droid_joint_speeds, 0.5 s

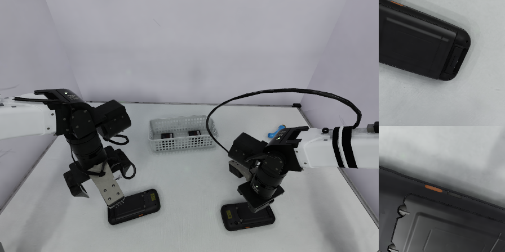R joints 50 97 61 -52 0 21, 192 -176 58, 2 3 -100, 48 -88 -2, 0. L joints -41 89 70 -70 0 99, 206 225 127, 1 0 -100, -65 76 -1, 94. Camera -86 4 589, 76 0 -65, 2 -100 2

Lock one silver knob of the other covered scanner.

[0.00, 0.08, 0.00, 0.00, 0.00, 0.01, 1.00, 0.00, 0.00, 0.00, 0.00, 0.00, 0.00, 0.00]
